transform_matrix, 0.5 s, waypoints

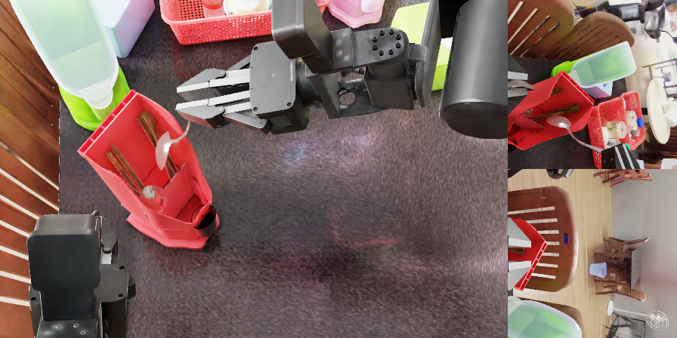R 480 -15 359, 46 82 -34, 88 -47 6, 14. L 400 140 337, 80 -24 -55, -39 -90 -17, 9. Camera 179 69 888, 35 -18 -92, -46 -89 0
right matrix: 0.112 0.883 0.456 0.480 0.325 -0.466 0.823 -0.015 0.939 0.056 -0.340 0.359; gripper: 0.014
left matrix: 0.459 -0.389 0.799 0.400 -0.355 -0.904 -0.237 0.140 0.815 -0.175 -0.553 0.337; gripper: 0.009

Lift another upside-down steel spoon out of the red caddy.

right matrix: 0.156 0.882 0.444 0.470 0.154 -0.466 0.871 -0.075 0.976 -0.067 -0.209 0.389; gripper: 0.000
left matrix: 0.468 -0.385 0.796 0.403 -0.347 -0.908 -0.235 0.129 0.813 -0.166 -0.558 0.339; gripper: 0.000
